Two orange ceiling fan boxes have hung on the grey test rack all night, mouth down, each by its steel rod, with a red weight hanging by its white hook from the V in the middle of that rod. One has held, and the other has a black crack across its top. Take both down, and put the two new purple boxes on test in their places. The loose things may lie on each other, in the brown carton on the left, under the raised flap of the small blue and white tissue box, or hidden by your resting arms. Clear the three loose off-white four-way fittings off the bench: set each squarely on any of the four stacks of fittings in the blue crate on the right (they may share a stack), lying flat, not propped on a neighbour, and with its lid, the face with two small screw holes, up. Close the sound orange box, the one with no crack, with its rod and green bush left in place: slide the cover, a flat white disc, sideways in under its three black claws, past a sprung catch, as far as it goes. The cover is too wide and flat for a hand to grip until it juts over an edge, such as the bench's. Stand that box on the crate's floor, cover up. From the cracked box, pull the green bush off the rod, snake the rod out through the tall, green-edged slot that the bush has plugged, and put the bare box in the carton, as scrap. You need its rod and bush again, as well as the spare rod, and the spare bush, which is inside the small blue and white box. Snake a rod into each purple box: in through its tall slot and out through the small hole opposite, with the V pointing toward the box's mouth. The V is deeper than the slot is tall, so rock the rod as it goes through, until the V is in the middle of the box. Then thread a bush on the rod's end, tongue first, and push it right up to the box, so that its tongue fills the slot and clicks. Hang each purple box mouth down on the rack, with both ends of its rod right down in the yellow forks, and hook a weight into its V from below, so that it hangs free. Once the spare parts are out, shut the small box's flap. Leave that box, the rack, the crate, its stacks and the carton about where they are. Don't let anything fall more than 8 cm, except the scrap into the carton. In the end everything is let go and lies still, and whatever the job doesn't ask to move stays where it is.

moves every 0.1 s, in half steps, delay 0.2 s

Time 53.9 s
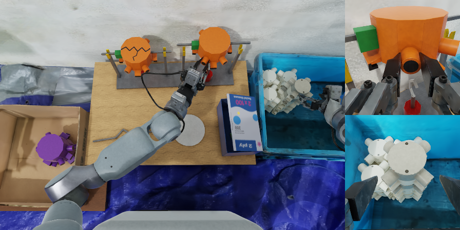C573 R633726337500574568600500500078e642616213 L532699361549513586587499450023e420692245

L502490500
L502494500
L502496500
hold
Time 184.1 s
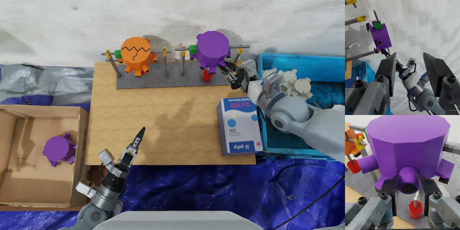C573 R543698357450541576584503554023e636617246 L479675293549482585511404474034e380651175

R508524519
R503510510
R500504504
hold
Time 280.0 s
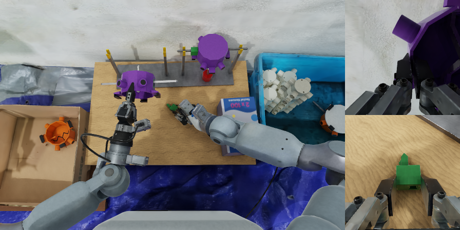C573 R499756334443566549564498577029e613662259 L469677329518486597518598510003e381669207

R498502496498498500472
R498502496
hold
hold
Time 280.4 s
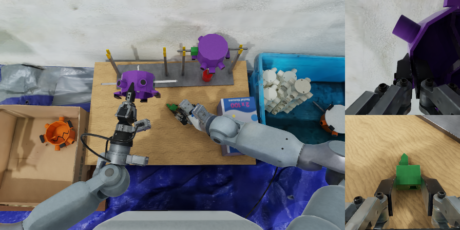C573 R499756334442566548563499577029e613662259 L469677329518486597518598510003e381669207

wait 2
R500492498
R500482498
R500454500
R500428506
R501406512504498502490
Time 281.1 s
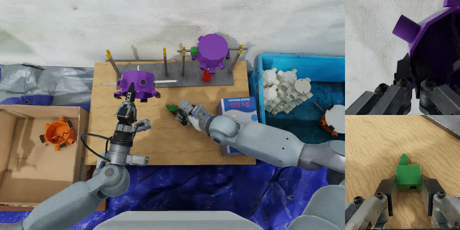C573 R499754332443567547563500578029e614661259 L469677329518486597518598510003e381669207

R503400510506496502490
R517386509506484498490e539446491
R531374506506474494490
R545364516509470491490
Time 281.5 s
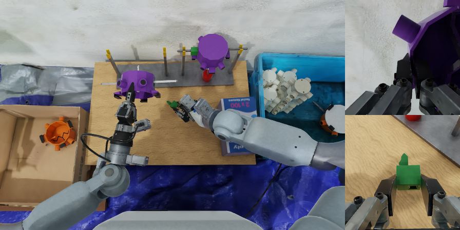C573 R501739331442568544560499580029e620654258 L469677329518486597518598510003e381669207

R545366512509466491490
R547370512509464491490
R549372514509466489490
R551374514509466489490
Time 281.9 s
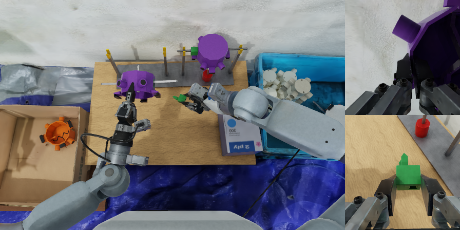C573 R509716330437571531539494592029e628639256 L469677329518486597518598510003e381669207

R551376514509466489490
R547384516509470489490
R539390515509470491490
R507428515506482496490
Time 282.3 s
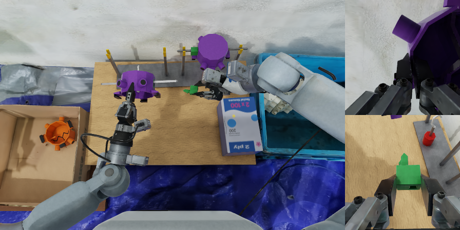C573 R519694330437576516513489599029e631625256 L469677329518486597518598510003e381669207

R479466520506494500490
R470492504
R480496504
R488496503e497488508
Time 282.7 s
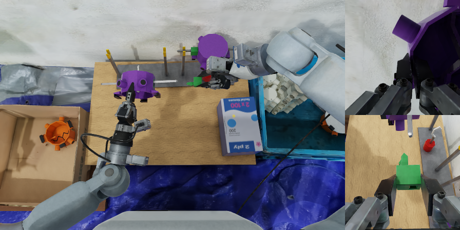C573 R520683331438577511501487599029e630620259 L469677329518486597518598510003e381669207

R492496501e498486504
R498494502
R498492502
R496492502
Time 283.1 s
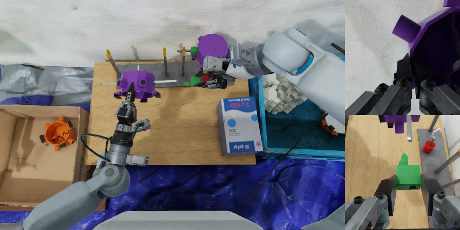C573 R518683332438577511501487599029e629619260 L469677329518486597518598510003e381669207

R496494502
R498494500
R498496500
hold
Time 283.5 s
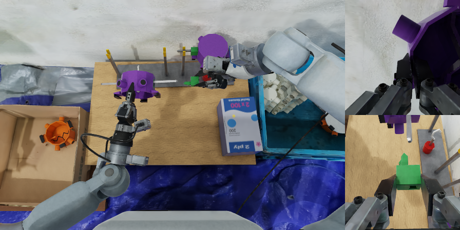C573 R518683332437577511501486599029e629619260 L469677329518486597518598510003e381669207

hold
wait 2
R494500500
R488500499
R478502498
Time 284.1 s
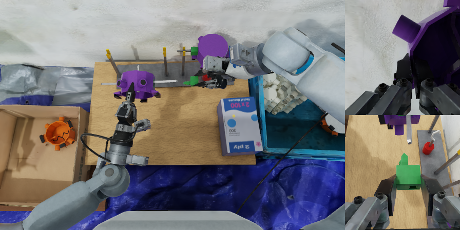C573 R518682332437577512501485599029e629619260 L469677329518486597518598510003e381669207

R472504498
R470506496
R470508496e487490517
R476508498e489486515
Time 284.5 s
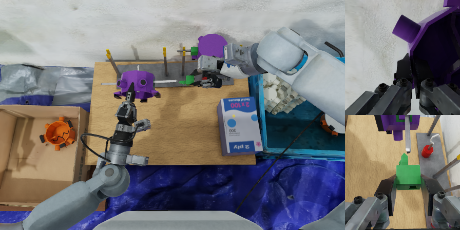C573 R513682332437577512501485599029e627618263 L469677329518486597518598510003e381669207

R482508499
R486506499
R488506499
R492504501
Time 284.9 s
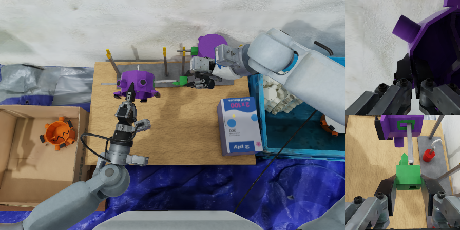C573 R509683332437577512501485599029e625617266 L469677329518486597518598510003e381669207

R494504498e496480504
R496506500e498476504
R498508502
R496506500
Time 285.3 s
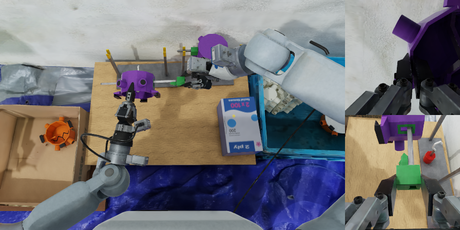C573 R507683332437576512501486599029e625616267 L469677330518486597518598510003e381669207

R494504500
R492502501
R490504501e494480506
R494504500e496480504
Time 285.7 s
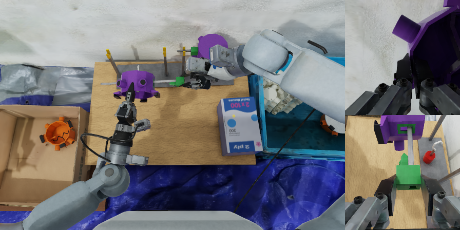C573 R506683332437577512501485599029e624614268 L469677330518486597518598510003e381669207

hold
hold
hold
hold
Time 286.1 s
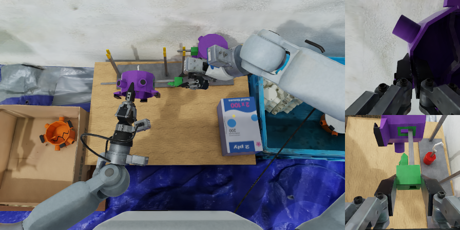C573 R505684332437577512501485599029e623612269 L469677330518486597518598510003e381669207

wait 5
R496500500
R490500501
R480504502
R474506502
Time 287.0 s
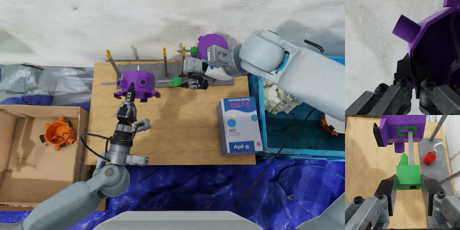C573 R504684332437577512501485599029e622612270 L469677329518486597518598510003e381669207

R470506500e481486520
R470506500e481480520
R472506502
R472506500
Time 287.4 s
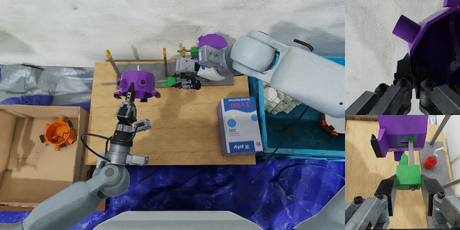C573 R499685332437577512501486599029e619611273 L469677329518486597518598510003e381669207

R472506500
R470506500
R470506500e478480520
R470506500e476474520
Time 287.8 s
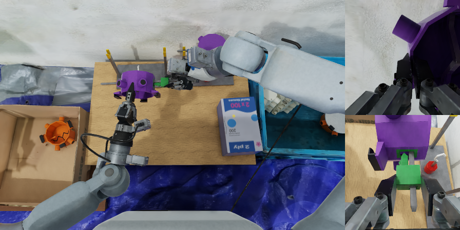C573 R493686333437577512501485599029e615610277 L469677329518486597518598510003e381669207

R480504502
R484504499
R492502499
Re496490502
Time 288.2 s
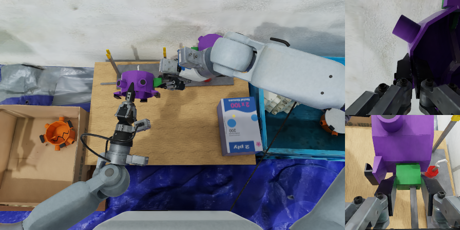C573 R488686333437577512501485599029e611607280 L469677329518486597518598510003e381669207

Re498490500
hold
hold
hold
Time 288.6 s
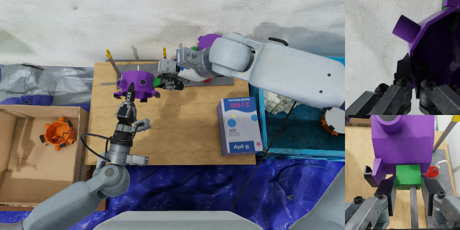C573 R487687333437577512501486599029e611606281 L469677330518486597518598510003e381669207

R498500498502500500515
R498500498502500500515
R500500498500500500513
hold
hold
